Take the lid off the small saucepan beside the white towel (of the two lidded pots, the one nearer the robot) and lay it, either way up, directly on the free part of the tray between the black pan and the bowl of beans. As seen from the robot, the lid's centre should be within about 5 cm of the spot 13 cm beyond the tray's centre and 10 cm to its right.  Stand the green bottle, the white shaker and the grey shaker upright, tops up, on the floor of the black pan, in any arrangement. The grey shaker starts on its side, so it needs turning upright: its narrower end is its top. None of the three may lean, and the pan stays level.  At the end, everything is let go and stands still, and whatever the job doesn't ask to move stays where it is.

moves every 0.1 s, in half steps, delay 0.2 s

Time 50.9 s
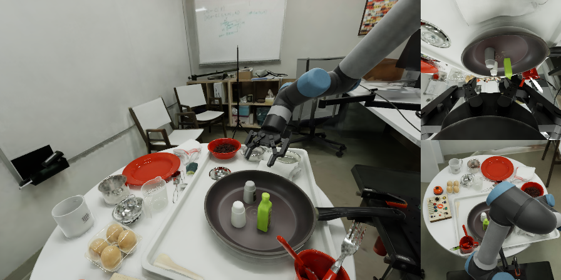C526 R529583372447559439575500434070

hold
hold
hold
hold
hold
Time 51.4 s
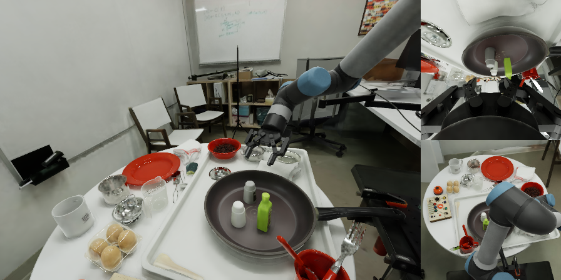C526 R529583372447559440575500434070

hold
hold
hold
hold
hold
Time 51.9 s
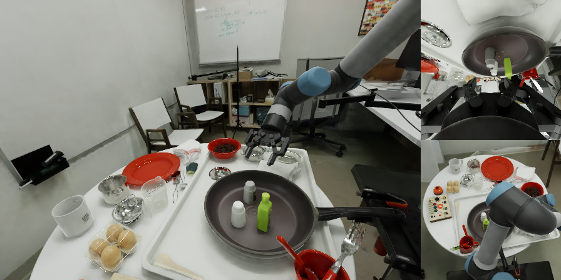C526 R529583372447559440575500434070

hold
hold
hold
hold
hold
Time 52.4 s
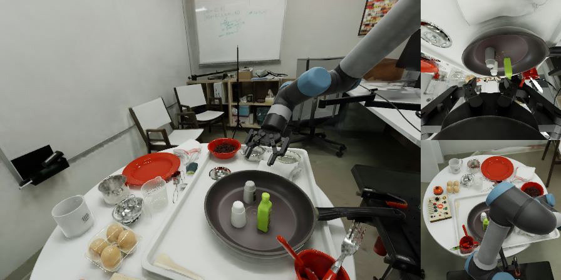C526 R529583372447559440575500434070

done
